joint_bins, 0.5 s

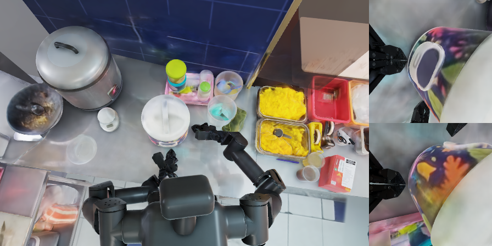R joints -21 -33 44 -84 16 7 33, 492 -81 68, 45 56 -70, 88 -14 45, 0. L joints -23 36 -91 -102 74 -35 60, 351 57 60, 73 -9 -68, 22 -90 37, 0. Camera 67 3 1452, 31 -2 -95, -3 -100 1

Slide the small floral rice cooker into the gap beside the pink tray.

109 136 138 164 138 97 128 0 139 91 141 158 127 104 139 0
